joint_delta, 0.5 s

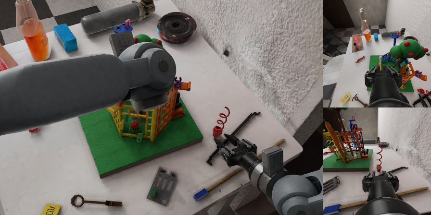R joints -33 31 -69 114 62 20 59, 423 -220 22, 87 2 -50, 2 -100 0, 34. L joints 149 61 -96 -104 -146 -1 -66, 563 50 196, 58 1 -81, 2 -100 0, 17. Camera 66 184 845, 51 -28 -81, -38 -92 8

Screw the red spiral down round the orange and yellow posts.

R506512506474515503480501 L500500500500500500500501
